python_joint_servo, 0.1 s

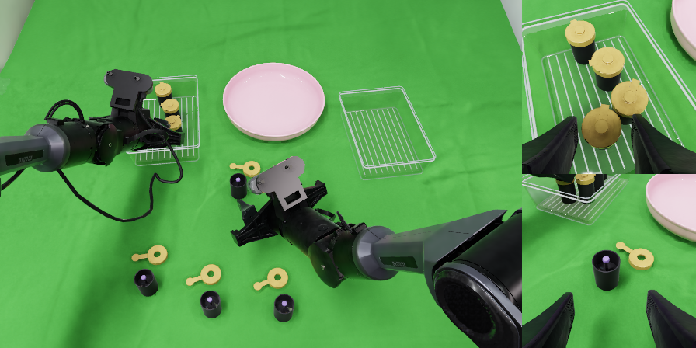R joints 38 121 -55 4 -31 -4, 406 3 60, 68 52 -51, 61 -80 0, 56. L joints -9 125 -75 -1 -2 -1, 544 206 62, 73 -12 -68, -17 -99 -1, 40. Camera 9 -25 688, 57 4 -82, 6 -100 0
right.servo_j([0.671, 2.120, -0.962, 0.069, -0.547, -0.074])
right.gripper.move(0.056)
left.servo_j([-0.155, 2.180, -1.314, -0.017, -0.040, -0.012])
left.gripper.move(0.040)

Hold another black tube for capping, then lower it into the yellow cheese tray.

right.servo_j([0.668, 2.213, -1.031, 0.060, -0.588, -0.061])
left.servo_j([-0.153, 2.037, -1.141, -0.013, -0.092, -0.002])
left.gripper.move(0.047)
